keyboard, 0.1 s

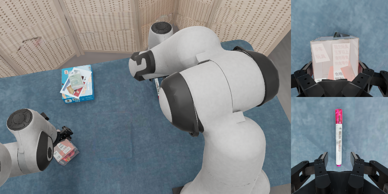R 54 935 545, 0 100 0, -98 0 -17, 47. L -345 937 228, 0 100 2, 73 -1 68, 85. Camera 999, 0 90 43, 100 0 0

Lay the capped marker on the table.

R> f9 s1 L> r10
